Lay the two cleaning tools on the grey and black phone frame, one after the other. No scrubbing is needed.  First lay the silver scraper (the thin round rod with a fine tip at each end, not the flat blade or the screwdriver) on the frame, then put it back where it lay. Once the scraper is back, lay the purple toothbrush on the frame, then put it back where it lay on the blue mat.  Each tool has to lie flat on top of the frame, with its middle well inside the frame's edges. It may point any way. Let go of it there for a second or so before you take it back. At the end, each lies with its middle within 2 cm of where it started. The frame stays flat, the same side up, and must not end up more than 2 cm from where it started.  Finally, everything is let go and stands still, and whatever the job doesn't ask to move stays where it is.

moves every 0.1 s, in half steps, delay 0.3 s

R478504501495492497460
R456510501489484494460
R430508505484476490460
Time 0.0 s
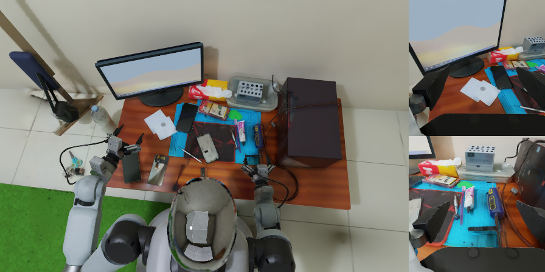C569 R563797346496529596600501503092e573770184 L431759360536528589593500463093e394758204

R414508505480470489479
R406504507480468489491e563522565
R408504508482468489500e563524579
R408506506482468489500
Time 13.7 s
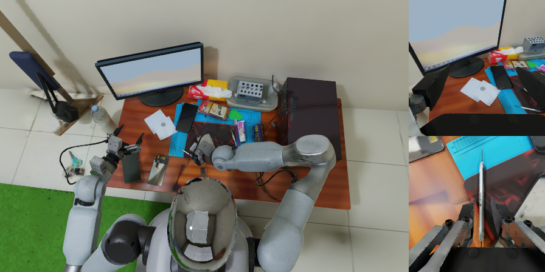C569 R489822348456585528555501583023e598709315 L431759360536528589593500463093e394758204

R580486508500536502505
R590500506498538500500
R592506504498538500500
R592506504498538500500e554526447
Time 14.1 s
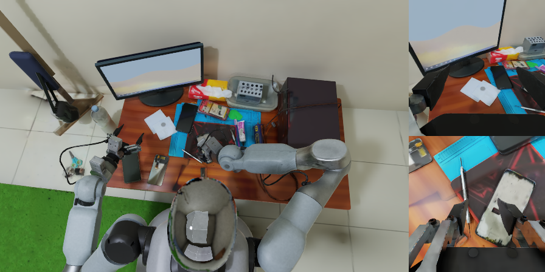C569 R501811351462585537570500572044e607704309 L431759360536528589593500463093e394758204

R593508502498538500500e552530443
R590506504498538502500
R590506506498538502500
R592506508500540500500
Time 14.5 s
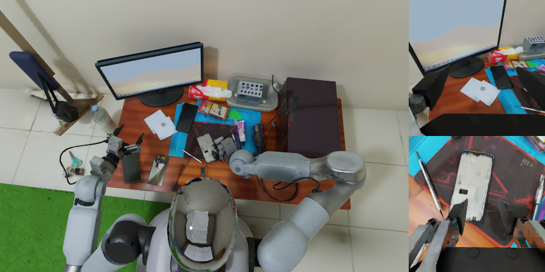C569 R521812354474585546587500549044e618706299 L431759360536528589593500463093e394758204

R592506508500540500500
R569506503498530500500e524520460
R553504504498522500500e519520467
R524504500498512502500
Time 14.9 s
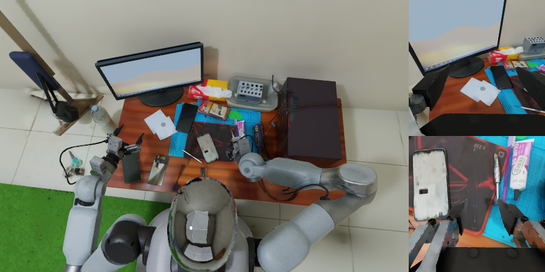C569 R540812356488585552598500522044e625709289 L431759360536528589593500463093e394758204

R510502500
hold
hold
hold
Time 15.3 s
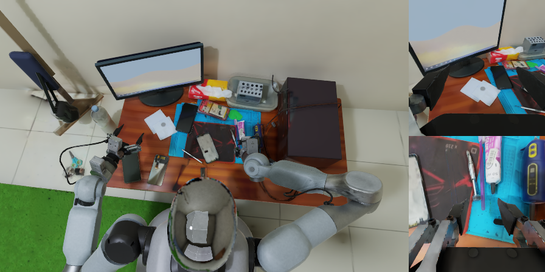C569 R549813357495585553600501509044e628711284 L431759360536528589593500463093e394758204

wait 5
R502524500500496500476
R504546499500494500476
R509554494500498498482
R503548495500498498494
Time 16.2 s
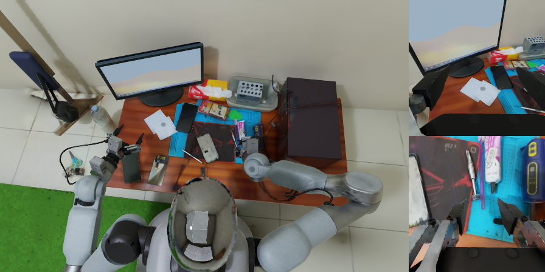C569 R549813357494585553600501510041e628711284 L431759360536528589593500463093e394758204

R499538496
R500530498
R500520500
R498516498e498516498
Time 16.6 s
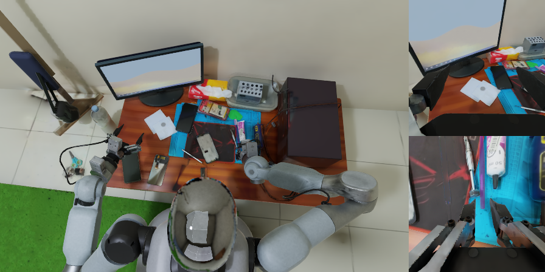C569 R550821357493585553599501512021e628714285 L431759360536528589593500463093e394758204

R498512500500500500491e500516498
R498510502500500500491
R503506504500500500494
R500504500
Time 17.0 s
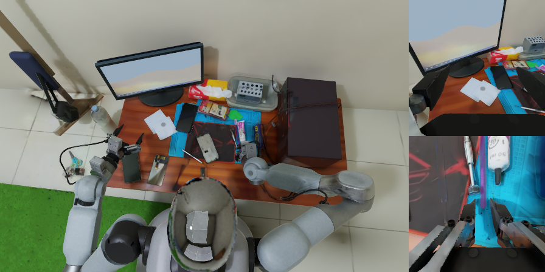C569 R550826356493585553599501512019e627717285 L431759360536528589593500463093e394758204

R502504498500500498488
R502504498500500498488
R500504498500500500494
R500504498500500500494
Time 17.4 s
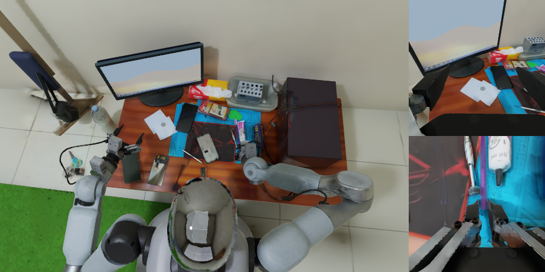C569 R550827357493585553599501512012e627718285 L431759360536528589593500463093e394758204

R499502496500500500494
R499502496
R499502496
hold
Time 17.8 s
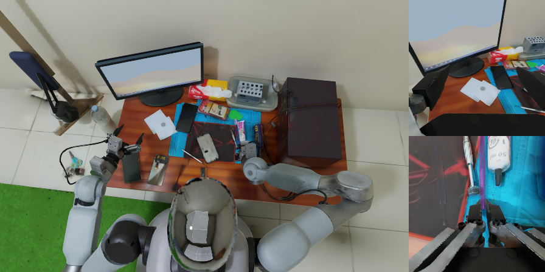C569 R550827357493584553599501512007e627718285 L431759360536528589593500463093e394758204

hold
R497472496
R495444497
R462424490502490500494
R430420483504480501494
R401450465503472504494e489506518
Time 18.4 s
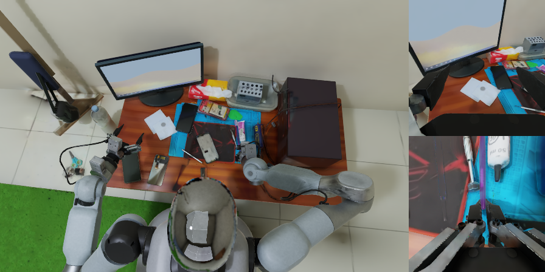C569 R550825355494585552599500511007e627717285 L431759360536528589593500463093e394758204

R394474460502470502494e478524530
R391492450500470502494
R389492453502472502494
R420508466502480502494
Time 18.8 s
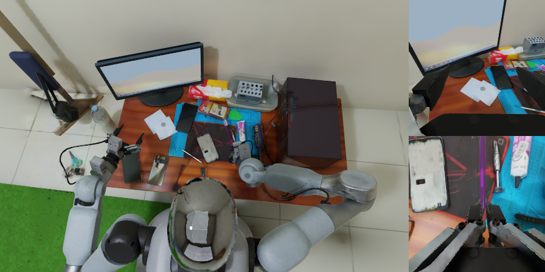C569 R537815349487585551597500525007e626715287 L431759360536528589593500463093e394758204

R448526478500486502494
R481520493
R494502503e500512498
R500494510e503508493
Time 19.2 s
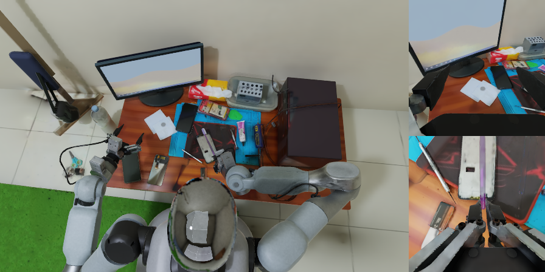C569 R518816340478585548591500542007e620720295 L431759360536528589593500463093e394758204

R500494510
R500492510
R499492508
R499494506
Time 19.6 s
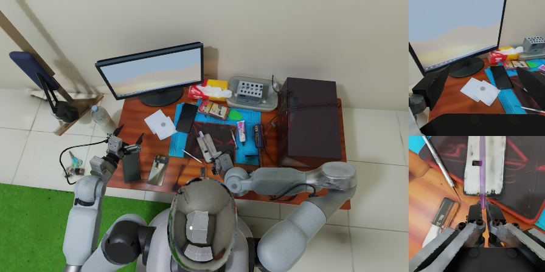C569 R517819339477586546590501543007e619723296 L431759360536528589593500463093e394758204

R501496506
R501496504
hold
hold
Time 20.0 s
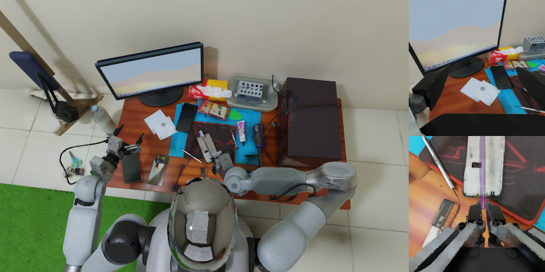C569 R517818340477585547590501543007e619723296 L431759360536528589593500463093e394758204

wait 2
R504514497
R505526495
R507534493
R503532493
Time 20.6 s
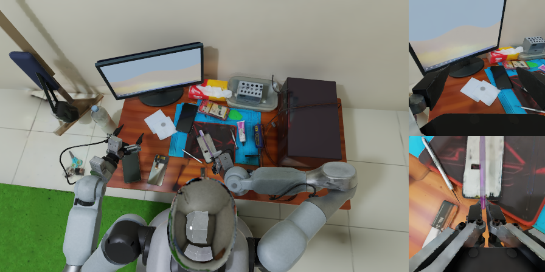C569 R517818340477585548590500543007e619723296 L431759360536528589593500463093e394758204

R501524496
R499520494
R497512496
R497508496
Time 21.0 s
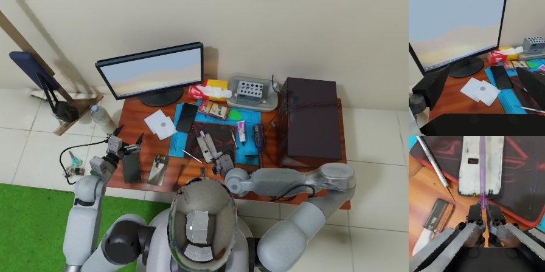C569 R518823340477585548590500543007e619725295 L431759360536528589593500463093e394758204

R497502496500500500514
R499498494500500500508
R499498494498500500521
R499496494498500500516
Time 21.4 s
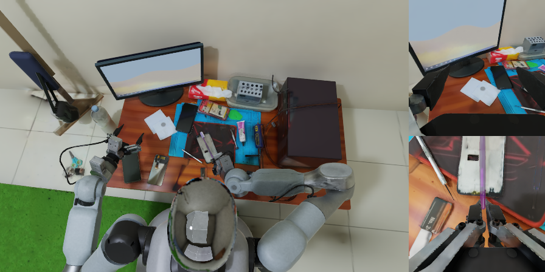C569 R518824340477585548590500543007e618726295 L431759360536528589593500463093e394758204

R500496498500500500512
hold
hold
hold
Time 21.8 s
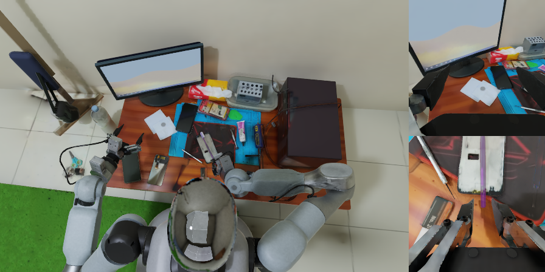C569 R518824340477585547590500543027e618725295 L431759360536528589593500463093e394758204

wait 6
R502504500500500500490
R502506502500498500490
R502510502500500500484
R503512504500500500489
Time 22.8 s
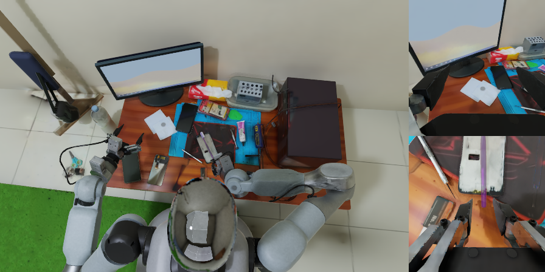C569 R518824339477585548590500543029e618725295 L431759360536528589593500463093e394758204

R502510500500500500493
R502506498
R500504498498500500488
R500504498498500500488
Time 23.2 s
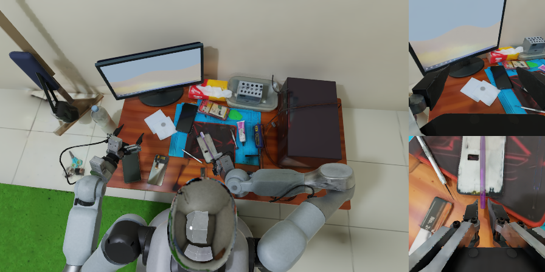C569 R518824340477585548590500543013e618726295 L431759360536528589593500463093e394758204

R500502500500500500494
R502502500500500500495
R500502500500500500495
hold
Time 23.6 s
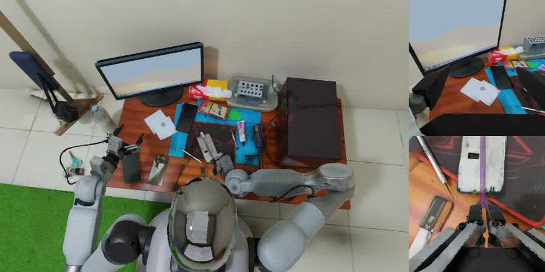C569 R518825340476585548590501543006e618726295 L431759360536528589593500463093e394758204

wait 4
R504470501
R507438503
R534422525502510500495
R563426543502520502495
R590456555502528502495e543482441
R600480559504530499495e539496439
R604504555502532500495
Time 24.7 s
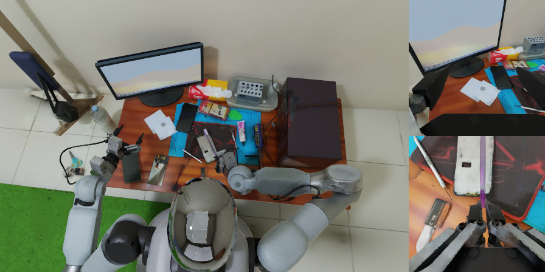C569 R521817340478586547591501541006e621721293 L431759360536528589593500463093e394758204

R600512555500532500495
R564532536500520500495
R534546521502506500495
R512536502e501520494
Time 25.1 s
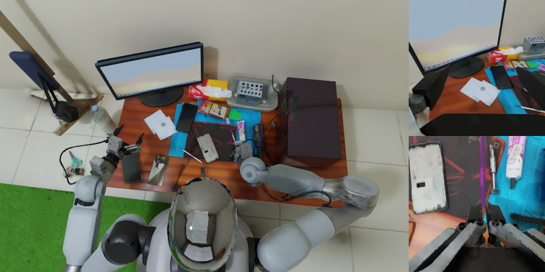C569 R543813353490585552598501518006e629719282 L431759360536528589593500463093e394758204

R504512501e501514494
R499496504
R500496502
R500496502
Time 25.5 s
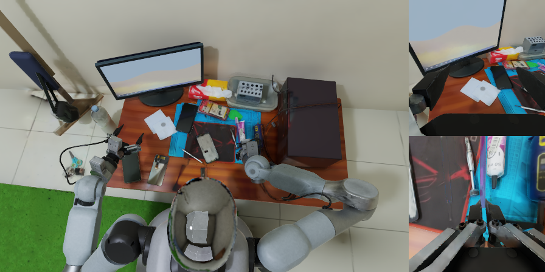C569 R550820356493585552599501513006e630721279 L431759360536528589593500463093e394758204

R500496502
R500496502
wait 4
R500516500
R500532500
R499540496
R499534496
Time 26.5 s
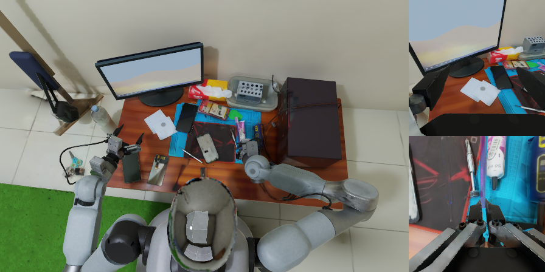C569 R550820357493585553599501513006e630722279 L431759360536528589593500463093e394758204

R500524498
R500520498
R498512498
R498506498
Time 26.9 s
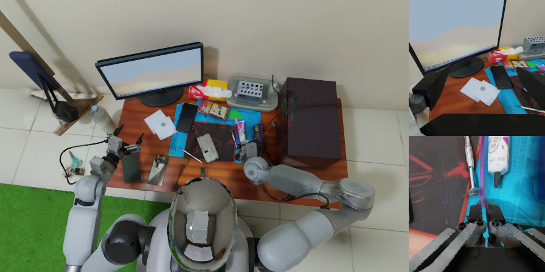C569 R550825357493585553599500513006e629724280 L431759360536528589593500463093e394758204

R500502498500500500514
R500500498500500500508
R499498496498500500512
R499496496498500500507
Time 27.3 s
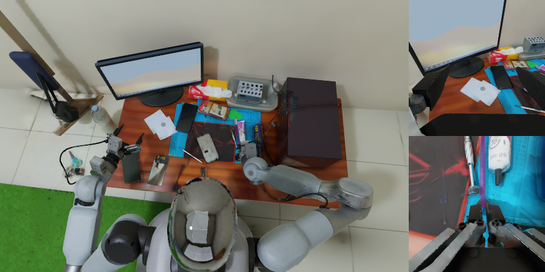C569 R550827357493585553599500513007e629724280 L431759360536528589593500463093e394758204

R500496498500500500505
hold
hold
hold
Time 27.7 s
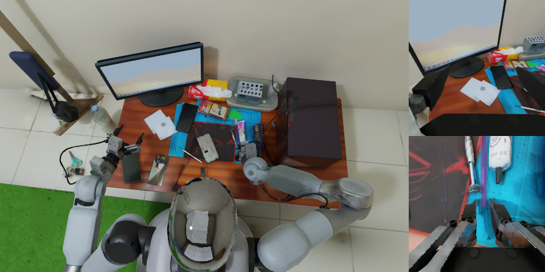C569 R550827356493585552599501513019e629724280 L431759360536528589593500463093e394758204

hold
R500478502
R500456502
R499428496502500500540
R500414486502500500540
R498412472500498502540
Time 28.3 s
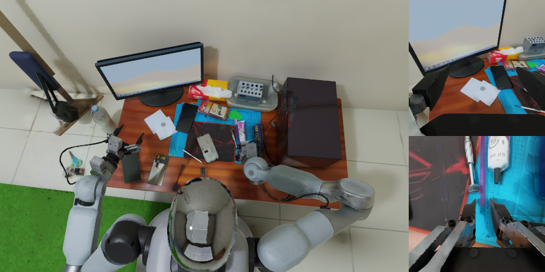C569 R550824356493585552599500513020e629723279 L431759360536528589593500463093e394758204

R498416462500498502540e523482452
R499434468502500502533e518490459
R496452472502500502521
R498478484500498500508
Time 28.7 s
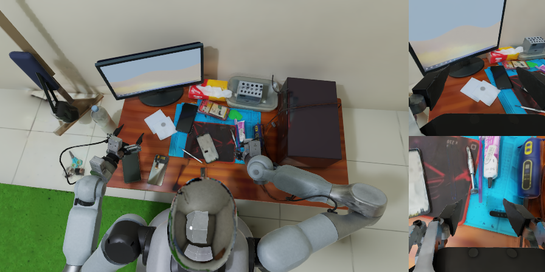C569 R551808352494585552599500512065e633717274 L431759360536528589593500463093e394758204

R497490496
hold
hold
hold
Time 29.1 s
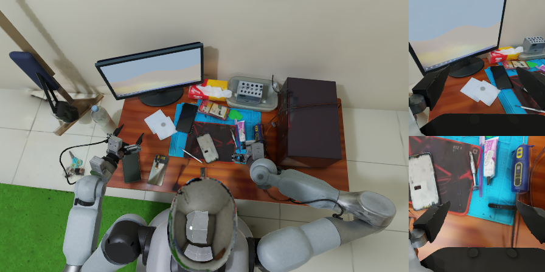C569 R551800348493585553599500513092e635715269 L431759360536528589593500463093e394758204

hold
hold
hold
hold
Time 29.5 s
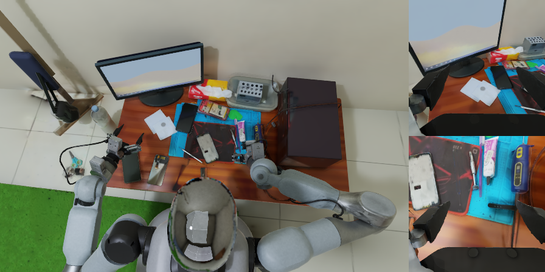C569 R551800348493585553599500513092e635715269 L431759360536528589593500463093e394758204

hold
hold
hold
hold
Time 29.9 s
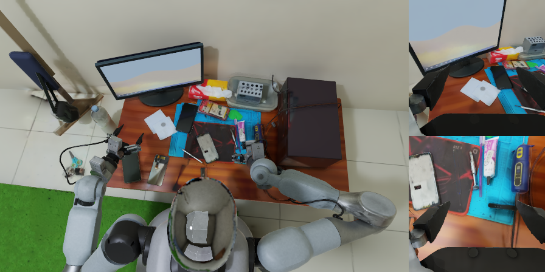C569 R551800348493585553599500513092e635715269 L431759360536528589593500463093e394758204

hold
hold
hold
hold
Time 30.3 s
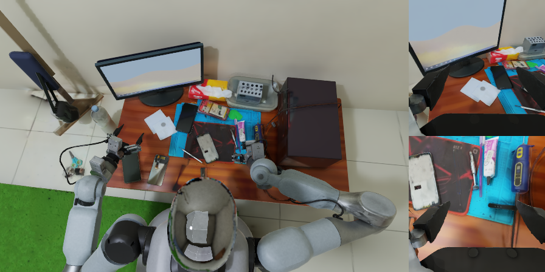C569 R551800348493585553599500513092e635715269 L431759360536528589593500463093e394758204

done
